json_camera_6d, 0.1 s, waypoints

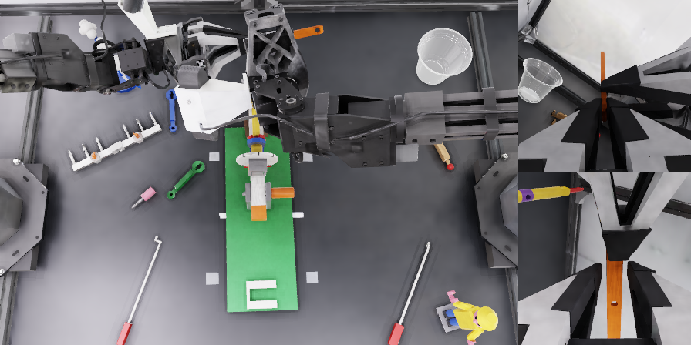R 13 -174 623, -13 -60 78, -17 -77 -62, 18. L -14 -174 633, 98 -20 0, 12 60 -79, 4. Camera 800, -1 -29 -96
{"right": {"position": [0.013, -0.174, 0.623], "rotation": [-0.976, 0.218, 0.000, -0.171, -0.766, -0.620], "gripper": 0.018}, "left": {"position": [-0.014, -0.174, 0.633], "rotation": [-0.160, -0.771, -0.617, 0.122, 0.604, -0.787], "gripper": 0.004}}

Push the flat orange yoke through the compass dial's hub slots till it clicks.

{"right": {"position": [0.015, -0.168, 0.614], "rotation": [-0.976, 0.216, -0.002, -0.168, -0.768, -0.618], "gripper": 0.020}, "left": {"position": [-0.014, -0.174, 0.633], "rotation": [-0.163, -0.774, -0.612, 0.115, 0.601, -0.791], "gripper": 0.000}}
